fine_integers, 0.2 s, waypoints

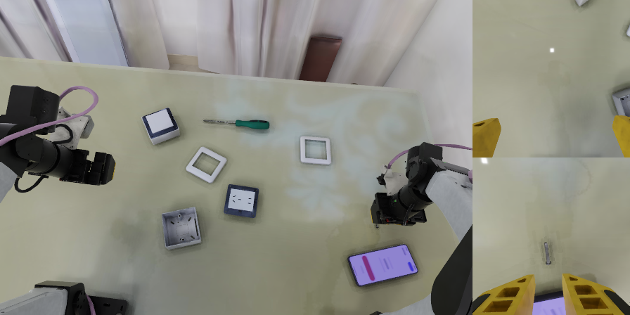R 282 -375 48, -2 0 -100, 6 -100 0, 23. L 266 319 201, 32 -1 -95, -1 -100 0, 94. Camera 10 -17 804, 47 3 -88, 11 -99 2
28240,-37514,4757,31398,969,-257,2296,26609,31871,20097,30939,-207,5051,9370

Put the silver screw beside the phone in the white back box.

28714,-37291,4559,31383,1769,-19,2284,26626,31843,20108,30935,-223,5068,9440
